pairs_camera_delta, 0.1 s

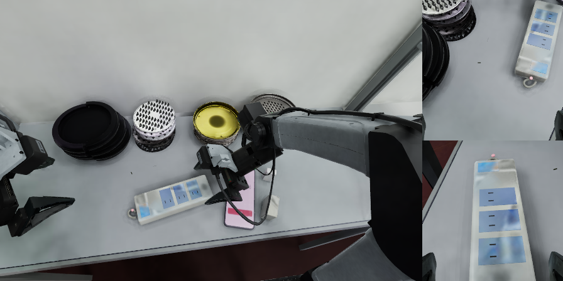R -15 103 513, -80 52 30, -31 -79 53, 90. L -284 74 390, 48 4 88, 64 67 -38, 97. Camera 561, 6 -54 -84

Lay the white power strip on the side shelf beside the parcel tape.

R: position x=-15 y=-8 z=-4 rotation rx=+0.7 ry=-1.2 rz=-1.0 grip=+1 | L: position x=+0 y=-1 z=-8 rotation rx=+0.1 ry=+2.0 rz=-1.2 grip=+1
